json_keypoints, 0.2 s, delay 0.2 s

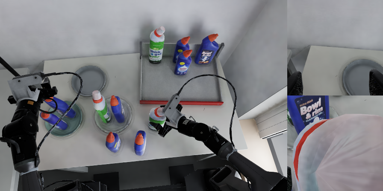R 258 -67 173, 48 62 -62, 79 -62 -1, 81. L 355 353 346, 87 14 -47, 16 -99 0, 65. Camera 18 12 974, 39 -3 -92, -8 -100 0
{"right": {"points": [200.5, -141.2, 247.9, 217.9, -35.9, 173.5, 297.3, -97.9, 172.4]}, "left": {"points": [249.9, 335.7, 401.8, 361.4, 310.6, 345.9, 347.8, 394.5, 345.6]}}

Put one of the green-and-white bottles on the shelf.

{"right": {"points": [199.7, -140.9, 249.5, 217.0, -35.5, 175.1, 296.5, -96.8, 174.6]}, "left": {"points": [250.0, 335.8, 401.7, 361.7, 309.9, 345.7, 347.8, 395.3, 345.4]}}
